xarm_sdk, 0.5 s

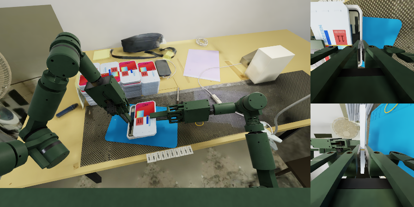R 458 4 88, -1 98 -19, 0 -19 -98, 9. L 458 114 72, 0 -29 -96, -2 96 -29, 3. Base. Head 0 50. Camera 114 1 588, 64 0 -77, 0 -100 0
right.set_servo_cartesian([457.6, 4.0, 88.3, -100.7, 0.0, 0.7])
right.set_gripper_position(94)
left.set_servo_cartesian([457.6, 113.6, 71.9, -162.9, -0.2, -179.1])
left.set_gripper_position(30)
base.move(0.0, 0.0, 0.0)
head.move(0.0, 50.0)

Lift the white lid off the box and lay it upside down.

right.set_servo_cartesian([457.6, 4.0, 88.4, -100.7, 0.0, 0.7])
right.set_gripper_position(0)
left.set_servo_cartesian([457.7, 113.6, 71.8, -163.0, -0.2, -179.1])
left.set_gripper_position(0)
base.move(0.0, -0.1, 0.0)
